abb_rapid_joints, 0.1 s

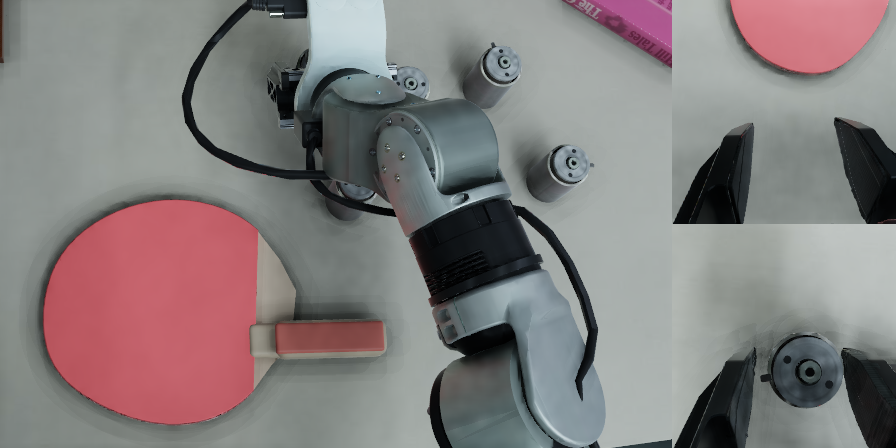R joints -74 -29 40 47 78 53 -26, 434 -121 30, 57 5 -82, 7 -100 -1, 46. L joints -77 80 -68 -20 -55 43 -43, 260 118 92, 12 -48 -87, -97 -24 0, 45. Camera 147 -3 733, 24 -17 -96, -6 -98 16
T_ROB_R: MoveAbsJ [-73.7,-29.1,39.7,47.4,78.0,53.4,-26.1], vmax, fine, tool0;
T_ROB_R: g_MoveTo 46.4;
T_ROB_L: MoveAbsJ [-77.2,80.5,-67.6,-20.5,-55.0,42.8,-43.0], vmax, fine, tool0;
T_ROB_L: g_MoveTo 45.2;

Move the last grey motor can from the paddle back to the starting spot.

T_ROB_R: MoveAbsJ [-73.8,-29.4,39.7,46.8,78.2,53.6,-26.5], vmax, fine, tool0;
T_ROB_R: g_MoveTo 47.1;
T_ROB_L: g_MoveTo 45.5;
